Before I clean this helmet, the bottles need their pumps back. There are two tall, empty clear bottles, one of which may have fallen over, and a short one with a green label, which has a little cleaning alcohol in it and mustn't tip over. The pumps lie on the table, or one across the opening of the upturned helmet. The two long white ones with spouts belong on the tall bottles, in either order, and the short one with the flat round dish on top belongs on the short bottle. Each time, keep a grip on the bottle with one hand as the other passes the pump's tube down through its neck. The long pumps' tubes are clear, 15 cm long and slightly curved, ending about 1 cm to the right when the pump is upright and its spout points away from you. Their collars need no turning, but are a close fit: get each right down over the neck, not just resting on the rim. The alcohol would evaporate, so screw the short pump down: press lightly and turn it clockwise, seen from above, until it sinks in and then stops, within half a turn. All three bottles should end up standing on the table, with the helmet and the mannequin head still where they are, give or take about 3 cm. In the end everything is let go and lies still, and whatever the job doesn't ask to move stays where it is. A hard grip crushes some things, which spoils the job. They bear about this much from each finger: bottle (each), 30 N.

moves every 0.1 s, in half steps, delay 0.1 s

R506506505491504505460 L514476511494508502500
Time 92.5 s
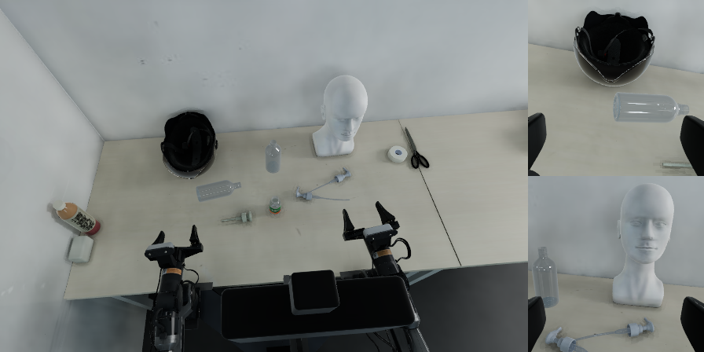C559 R567705344480502598598496520099 L425719332490524596598488513099

R509510510482508510460 L527452521486518502500
R512512513475510514468 L536436529484522503500
R513512517471510515488 L541434538483526505500
R512512519471510515500 L544442543481526506500
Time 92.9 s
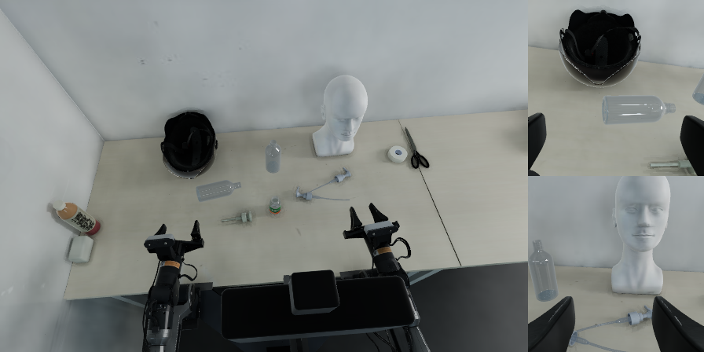C559 R569707345483510598598503517055 L429712335498530595599490506099

R510510520472510513500 L540450542481524508500
R509510522472510513500 L544456547481526508500
R509512524471510513500 L547460553481528508500
R509512522472510513500 L547466551483528505500
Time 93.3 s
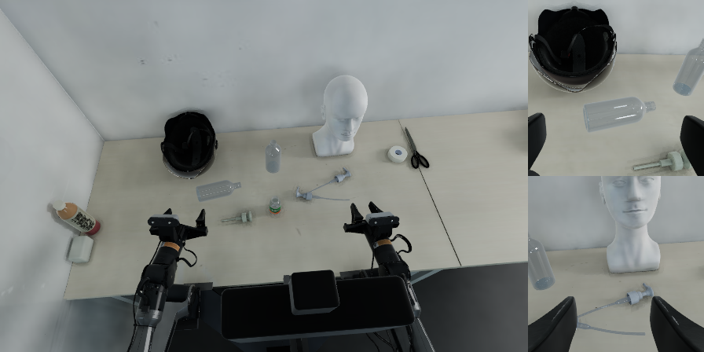C559 R570710348487525596599512511053 L435703342508540591600495493099

R507512523472510513500 L548470556483528505500
R508512525471510513500 L550474562483528505500
R508512525472510513500 L550478560483526505500
R508512525472512513500 L553484563485528505500
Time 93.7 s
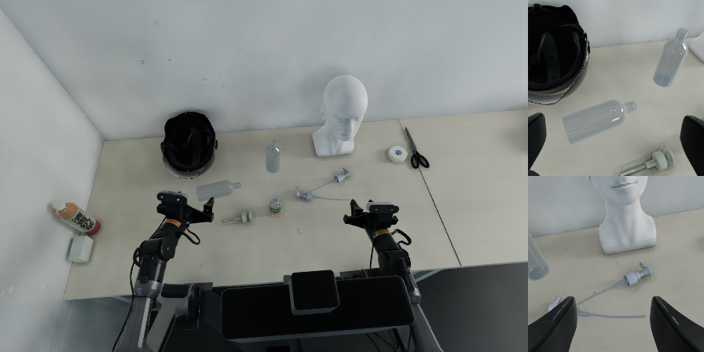C559 R571712352489540591598519503053 L443697351520549585598497478099

R508514527472512513500 L556490567485528505500
R506514527473512514500 L554492567487528504500
R507514529472512513500 L554496567486530502500
R507514529473512514500 L556500569488530502500
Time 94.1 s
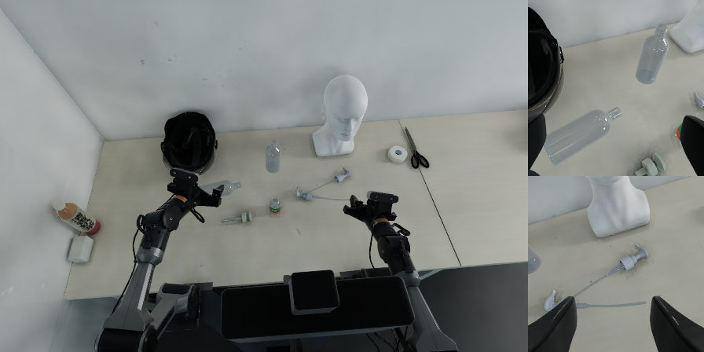C559 R572715356491553584596526494053 L450695362530557577593498464099

R507514529473514514500 L557502571488532502500
R505516530474514512500 L557504572492532500500
R505516532472514513500 L557508572494532500500
R506518534474514512500 L557512571495532497500
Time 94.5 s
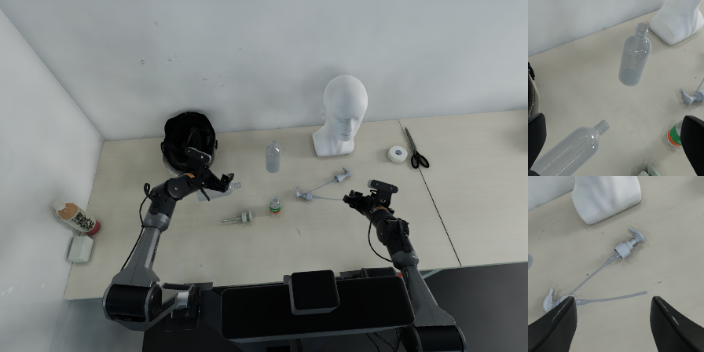C559 R572718360493565576593532481053 L458696375541562567586497450099

R504518534474512510500 L557514571496532495500
R504520534474516512500 L556516569498534494500
R504518534474518512500 L554518567500532494500
R505520538474518512500 L554520567502534493500
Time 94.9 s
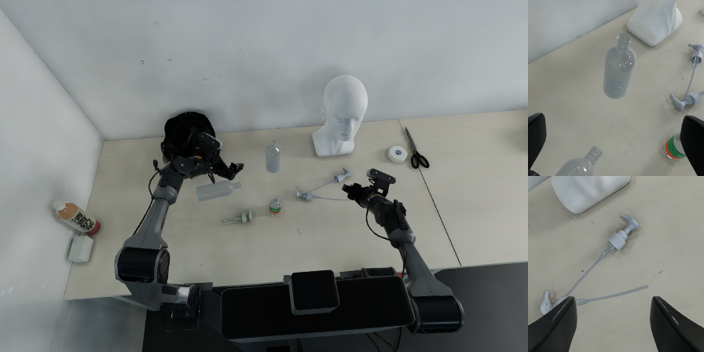C559 R572721366493575566589535470053 L466699387553562558576495435099

R506524540472518511500 L554522567505534490500
R505520536476516509500 L550522562505532490500
R506524540474518510500 L550526560509532487500
R507526544474522510500 L550528560511532486500
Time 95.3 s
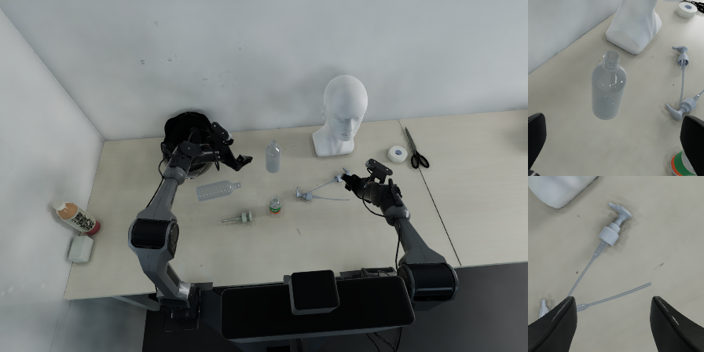C559 R572725372493584554583535456053 L474703398565559549563495423099

R507524538478520509500 L543524552511528486500
R504526543476522509500 L544528549512530486500
R502530549472524511500 L547532551516532483500
R503524539478520509500 L538526537512526484500
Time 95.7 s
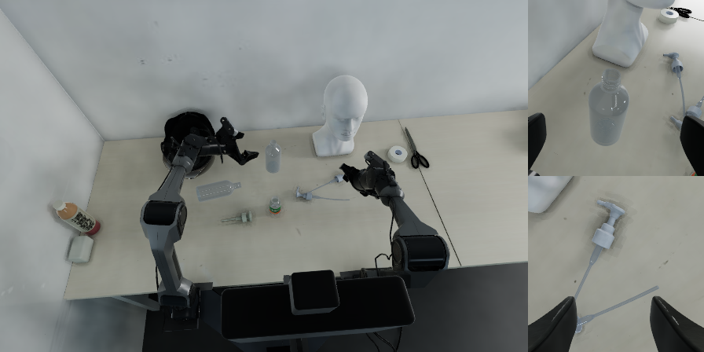C559 R572730380493590543574533442053 L481709408575552541550497413099

R502528541478522509500 L537534524513526481500
R499534551473526508500 L539542519516530476500
R496538557471530509500 L531528512513524481500
R495538552473528508500 L518514503507514488500
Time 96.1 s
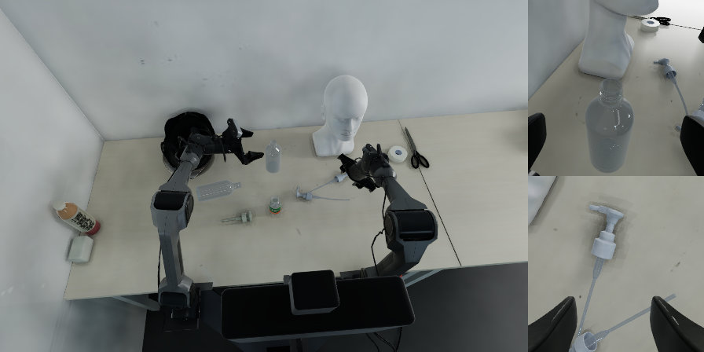C559 R571735388493595531563528428053 L487717413585542533537500407099

R493532540477524507500 L508496500504506493500
R496520522484514503500 L504488501502502493500
R494516514488512502500 L504490499503502495500
R491516513488510502500 L504492499
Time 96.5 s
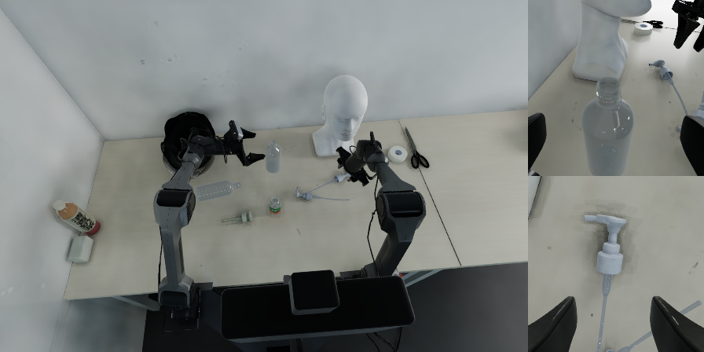C559 R570740395493597521552522418053 L488718413587539531534501406099

R492516515487510500500 L504494499
R493516512489508499500
R494514508489508499500
R496512507491508498500
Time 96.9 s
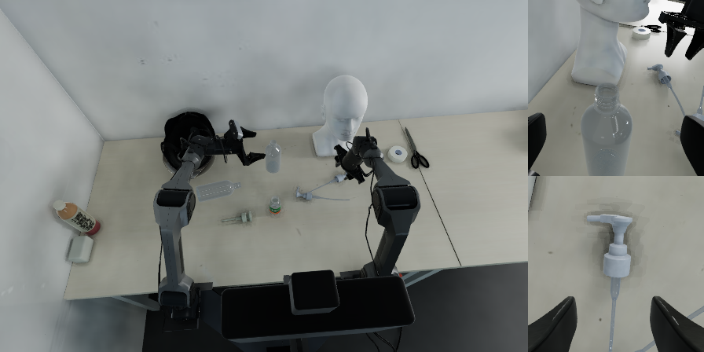C559 R569742398493598517547519414053 L489717413588537531533501406099

R496512507492506500500
R497512509492506500500
R499508504493504498500
R500504500
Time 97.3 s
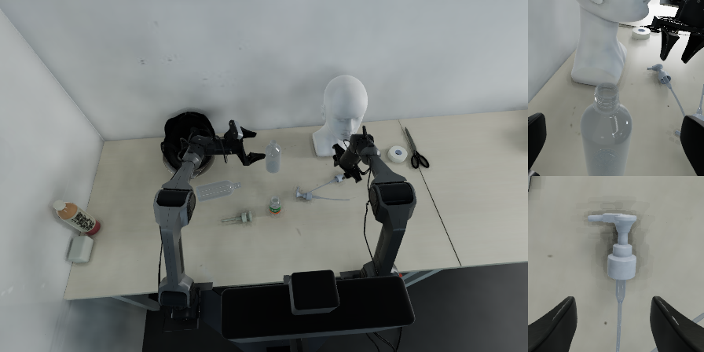C559 R567744400493599514544516412053 L489717413588537531533501406099

hold
hold
hold
hold
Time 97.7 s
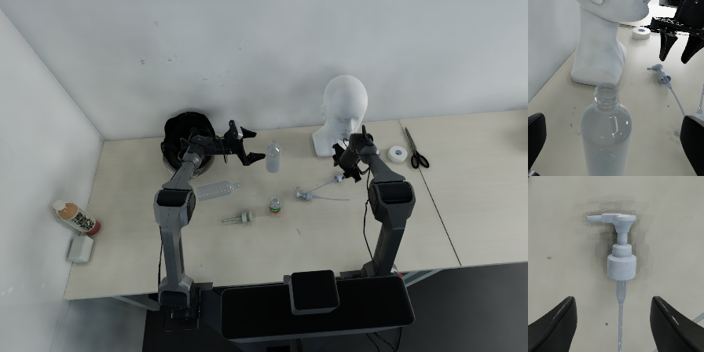C559 R567745400493599513543515411053 L489717413588537531533501406099

hold
hold
hold
R503530503 L516518510
